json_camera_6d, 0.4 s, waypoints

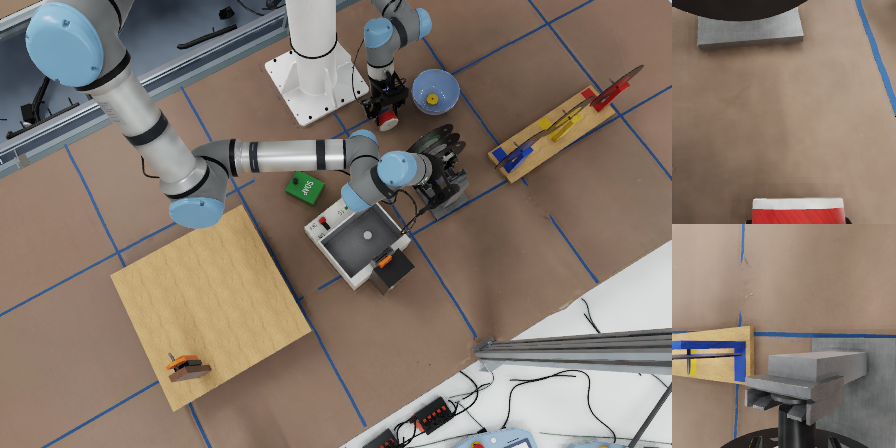R 292 -145 1336, 49 -6 87, -70 57 43, 49. L 158 -332 1544, 16 58 80, -92 39 -10, 61. Camera 1445, 0 -26 -97
{"right": {"position": [0.292, -0.145, 1.336], "rotation": [0.520, 0.821, -0.237, -0.701, 0.568, 0.431], "gripper": 0.049}, "left": {"position": [0.158, -0.332, 1.544], "rotation": [0.369, 0.714, -0.595, -0.915, 0.390, -0.100], "gripper": 0.061}}

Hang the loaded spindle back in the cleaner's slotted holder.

{"right": {"position": [0.292, -0.145, 1.336], "rotation": [0.520, 0.821, -0.237, -0.701, 0.568, 0.431], "gripper": 0.050}, "left": {"position": [0.187, -0.325, 1.452], "rotation": [0.423, 0.683, -0.595, -0.887, 0.447, -0.117], "gripper": 0.021}}
